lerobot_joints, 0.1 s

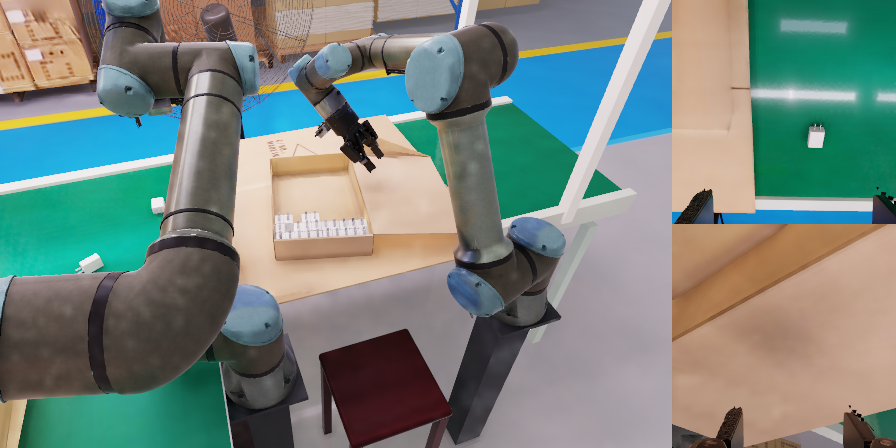R joints 107 -64 83 -68 -109 160, 429 -121 164, -49 -50 -71, 72 -70 0, 60. L joints 74 -125 112 -103 -82 -15, 375 378 413, 46 2 -89, -4 100 1, 88. Camera -547 330 906, 70 -24 -67, -32 -95 1
{"right_j1.pos": 107.4, "right_j2.pos": -63.6, "right_j3.pos": 82.7, "right_j4.pos": -67.8, "right_j5.pos": -109.1, "right_j6.pos": 159.6, "right_grip.pos": 68, "left_j1.pos": 74.4, "left_j2.pos": -125.5, "left_j3.pos": 111.9, "left_j4.pos": -103.1, "left_j5.pos": -82.3, "left_j6.pos": -14.7, "left_grip.pos": 100}

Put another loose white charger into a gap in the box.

{"right_j1.pos": 107.4, "right_j2.pos": -63.6, "right_j3.pos": 82.7, "right_j4.pos": -67.8, "right_j5.pos": -109.1, "right_j6.pos": 159.6, "right_grip.pos": 69, "left_j1.pos": 81.5, "left_j2.pos": -118.0, "left_j3.pos": 110.5, "left_j4.pos": -104.4, "left_j5.pos": -88.0, "left_j6.pos": -20.0, "left_grip.pos": 100}
